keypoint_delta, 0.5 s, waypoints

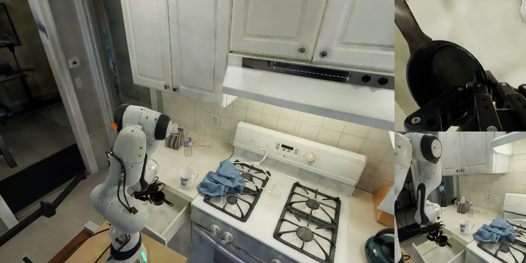R -278 1038 900, 21 98 2, -90 20 -39, 5. Camera 980, 0 52 86, 100 0 0

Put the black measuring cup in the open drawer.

R500571516491503503498500508
